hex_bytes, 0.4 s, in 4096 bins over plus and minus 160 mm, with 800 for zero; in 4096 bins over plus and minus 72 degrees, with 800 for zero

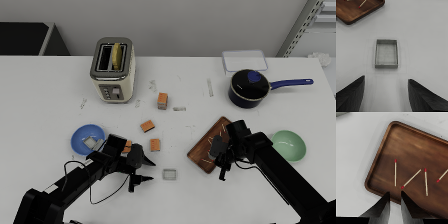R 186 854 283, -34 93 12, 35 1 94, 12. L -58 863 243, 81 58 -3, -2 -2 -100, 50. Camera 902, 0 87 50, 100 -1 0

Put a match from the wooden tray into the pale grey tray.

82580683F800800800DFE81D7FC8608008008006AD
